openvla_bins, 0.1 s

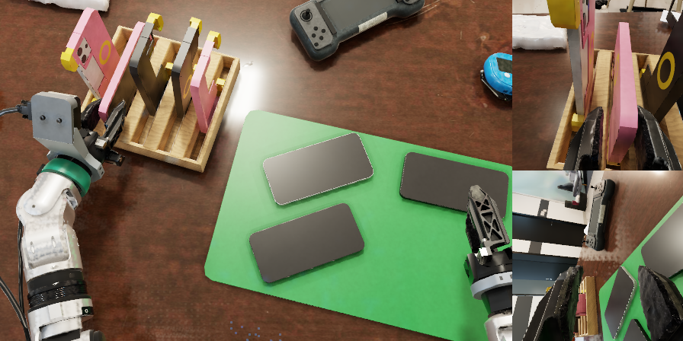R 262 43 614, -9 -86 50, 22 47 85, 45. L -199 -87 705, 29 -79 54, 95 27 -12, 26. Camera 705, 0 -32 -95

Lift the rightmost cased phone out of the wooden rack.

129 128 128 128 128 128 149 129 126 129 128 128 128 83
